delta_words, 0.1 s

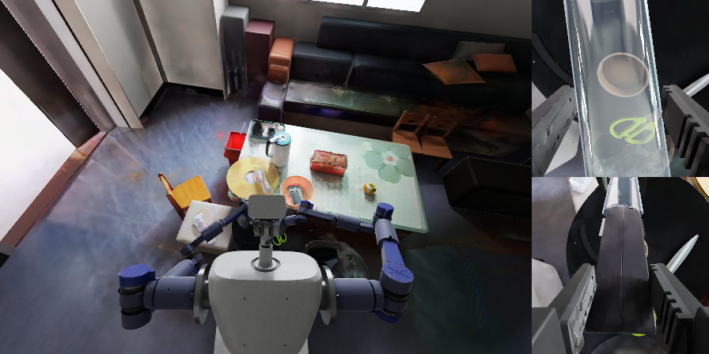R 65 1305 554, -49 83 25, 43 -2 90, 29. L -54 1392 616, 14 99 9, 52 -15 84, 45. Camera 1504, 2 83 56, 100 -3 0

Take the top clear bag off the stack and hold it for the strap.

R left 4 down 3 away 2 tipaway 0 close 11 L right 3 up 2 tipaway 0 close 4
